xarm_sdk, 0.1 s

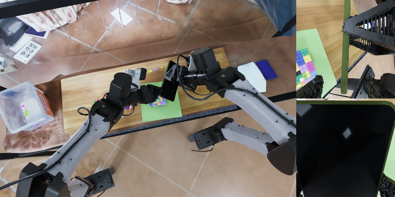R 280 -191 150, 46 45 -77, -40 -66 -63, 86. L 254 -99 178, 9 -87 -49, -46 -47 75, 50. Camera 64 8 811, 26 -10 -96, -36 -93 0
right.set_servo_cartesian([279.9, -190.9, 150.1, -140.6, -7.0, -37.0])
right.set_gripper_position(775)
left.set_servo_cartesian([254.4, -99.2, 178.3, 123.3, -26.1, -10.4])
left.set_gripper_position(453)

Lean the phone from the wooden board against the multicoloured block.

right.set_gripper_position(632)
left.set_servo_cartesian([257.8, -129.5, 161.9, 122.6, -26.9, -10.5])
left.set_gripper_position(455)
